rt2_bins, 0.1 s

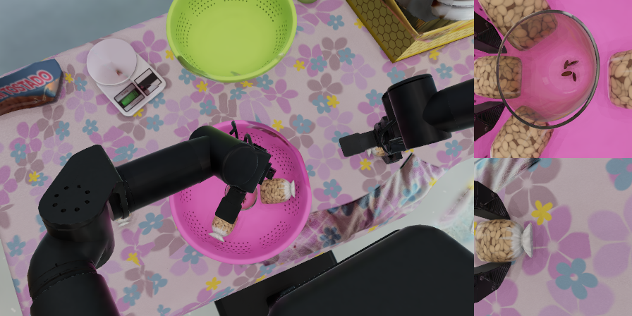R 231 -393 18, -4 -24 -97, 99 -15 0, 58. L 317 -45 30, 14 -18 -97, 77 64 0, 66. Camera 196 57 951, 17 -7 -98, -38 -92 0

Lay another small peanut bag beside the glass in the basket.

0 128 128 133 128 128 128 149 128 128 132 128 128 128 91
